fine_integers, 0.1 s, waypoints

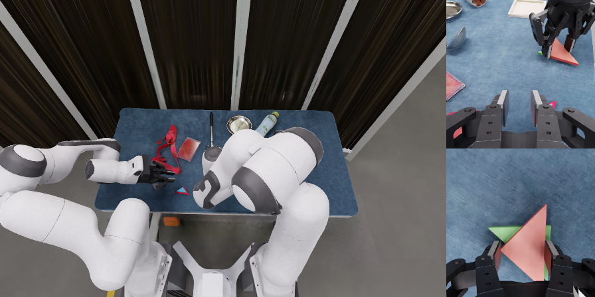R 290 -12 26, -1 -1 -100, -82 -57 1, 44. L 325 185 101, 21 -79 -58, -97 -25 -1, 24. Camera -169 -37 1127, 53 -1 -85, 1 -100 1
29032,-1191,2650,27732,-14551,-34,4418,32531,18479,10076,18790,-14677,9782,2425

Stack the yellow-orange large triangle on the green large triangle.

29133,-1133,2824,27775,-14547,-47,6019,32554,18504,10054,18770,-14707,9749,2374
